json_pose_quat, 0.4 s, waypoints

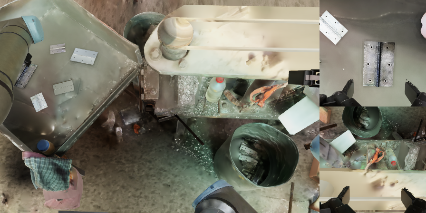R 371 -323 426, 45 0 -89, 1 100 0, 88. L 598 556 70, -1 0 -100, 29 96 0, 88. Camera 80 -1 990, 36 2 -93, 3 -100 -1
{"right": {"position": [0.371, -0.323, 0.426], "rotation": [0.234, 0.004, 0.972, 0.000], "gripper": 0.088}, "left": {"position": [0.598, 0.556, 0.070], "rotation": [0.003, -0.145, -0.989, 0.001], "gripper": 0.088}}

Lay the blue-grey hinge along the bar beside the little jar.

{"left": {"position": [0.591, 0.561, 0.007], "rotation": [0.003, -0.166, -0.986, 0.000], "gripper": 0.083}}
